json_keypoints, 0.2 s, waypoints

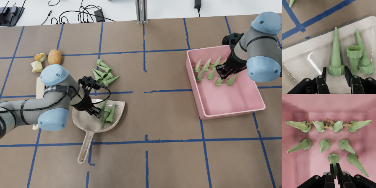R 575 -356 84, 2 4 -100, 11 -99 -4, 10. L 439 223 26, -9 -15 -98, -46 -87 17, 42. Camera 177 -14 797, 42 3 -91, -2 -100 -5
{"right": {"points": [572.1, -360.8, 204.1, 573.3, -340.8, 84.8, 576.4, -370.6, 83.6]}, "left": {"points": [449.4, 241.2, 143.9, 424.5, 196.1, 31.1, 453.4, 250.0, 20.3]}}

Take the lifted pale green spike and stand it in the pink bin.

{"right": {"points": [571.3, -361.3, 201.8, 571.4, -330.6, 83.0, 576.7, -381.9, 80.9]}, "left": {"points": [448.9, 240.0, 144.0, 433.1, 212.8, 27.7, 443.5, 232.1, 23.9]}}
